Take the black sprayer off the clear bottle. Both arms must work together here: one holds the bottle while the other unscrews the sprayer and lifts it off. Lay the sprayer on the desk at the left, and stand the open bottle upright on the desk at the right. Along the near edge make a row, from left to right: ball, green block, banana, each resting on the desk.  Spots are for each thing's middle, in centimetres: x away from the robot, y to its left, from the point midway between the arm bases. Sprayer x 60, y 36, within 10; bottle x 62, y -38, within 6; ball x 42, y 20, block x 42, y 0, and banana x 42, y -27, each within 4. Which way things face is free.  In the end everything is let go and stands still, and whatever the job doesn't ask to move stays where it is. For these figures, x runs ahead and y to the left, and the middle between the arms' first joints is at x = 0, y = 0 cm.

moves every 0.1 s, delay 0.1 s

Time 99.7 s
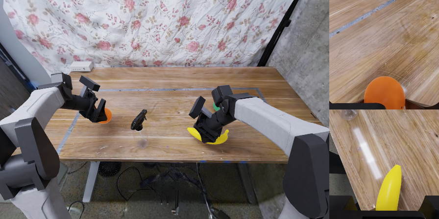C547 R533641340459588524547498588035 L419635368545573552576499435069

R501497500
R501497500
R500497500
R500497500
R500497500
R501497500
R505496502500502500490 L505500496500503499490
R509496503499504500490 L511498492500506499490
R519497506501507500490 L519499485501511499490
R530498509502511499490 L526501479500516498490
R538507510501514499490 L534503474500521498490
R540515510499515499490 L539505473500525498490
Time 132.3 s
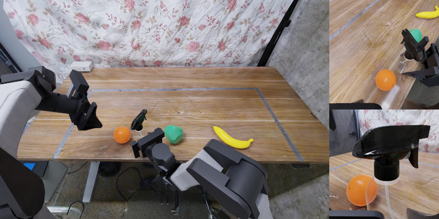C547 R465646344447505585585500553074 L429613344560569541557499418073

R500503501
R500503501
R500503501
R500503501
R500503501
R500502502
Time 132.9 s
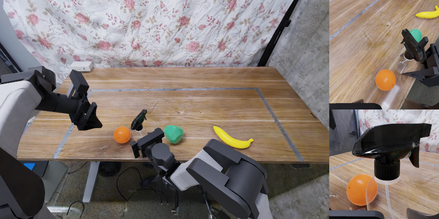C547 R465647344447506585585500553074 L429613344560569541557499418073

R500501502
R500499502
R499498502
R499498501
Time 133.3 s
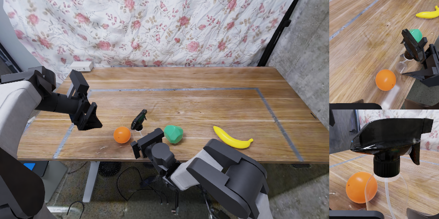C547 R465648344447508584585499553074 L429613344560569541557499418073

R499497502
R499497502
R499497502
R499497502501500501461 L504487500502500499500
R499497502501500501461 L508474499505500498500
R500497501501500501474 L511460499507499497500
R500498501501500501479 L513446500510498497500
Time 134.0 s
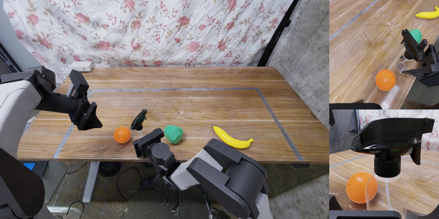C547 R465648344447508584584499553057 L429612344560568542557499418073

R500498501501500501479 L516438500512498497500
R500494501501500501479 L518437498512498496500
R500490502 L518441497511498495500
R500486502 L517444496509498495500
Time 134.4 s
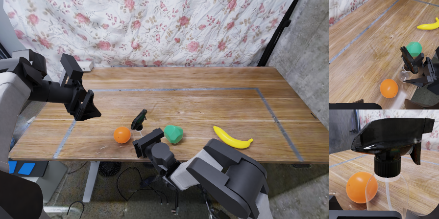C547 R465648344447508584584499554057 L433595345560562551559509420073

R500486502 L514457496506499495500
R503474504503500499490 L516454500506498494500
R507463507505499498490 L519451502506498493500
R514444514509499495490 L531446507505495490495
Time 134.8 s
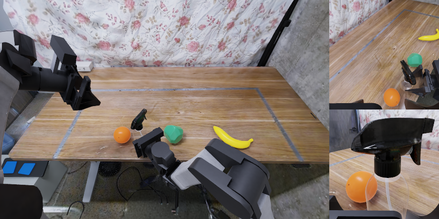C547 R466646344447510584584497554057 L436581346560555558562514423073

R519430520512498493490 L540446510503492488495
R521432521513498491490 L545462511497491485493
R520441519513497490490 L543473512494489485500
R519454514511496488490 L538480513492488484500
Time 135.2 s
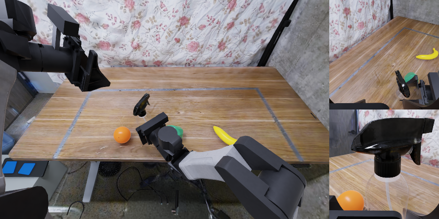C547 R473626352447503585584486553057 L450566347564546562566509425066

R514472508507496489490 L526486512493489488500
R514472508507496489490 L525488513494489489500
R515465510509496489490 L527489512494490489500
R518455513511496489490 L532489512493490488500
